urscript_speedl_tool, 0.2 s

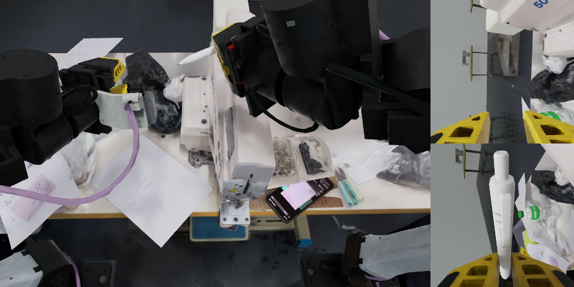R 17 268 306, -51 39 76, 32 91 -26, 9. L -148 361 341, 36 33 87, 7 92 -38, 28. Camera 706, 2 85 52, 100 -2 0

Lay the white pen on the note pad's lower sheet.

speedl(in_tool([0.002, -0.002, -0.003, 0.00, 0.01, 0.01]), a=5) # right
rq_move(242) # right
speedl(in_tool([0.101, -0.020, -0.047, 0.09, 0.15, -0.03]), a=5) # left
rq_move(180) # left
